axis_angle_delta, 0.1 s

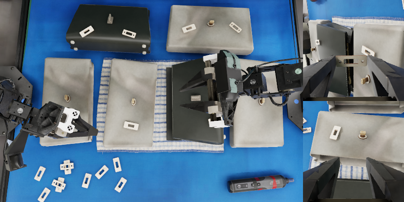R -23 -56 189, -5 85 -53, 100 6 1, 30. L -105 162 162, -26 -78 -57, 1 59 -81, 36. Camera -159 12 778, 21 1 -98, 1 -100 -1

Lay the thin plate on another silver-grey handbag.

right position: 1.0 1.7 0.5; rotation: 0.99 0.07 -0.13 11.0; gripper: 3.1
left position: 3.9 -3.7 1.4; rotation: -0.91 -0.01 0.42 14.3; gripper: 2.5
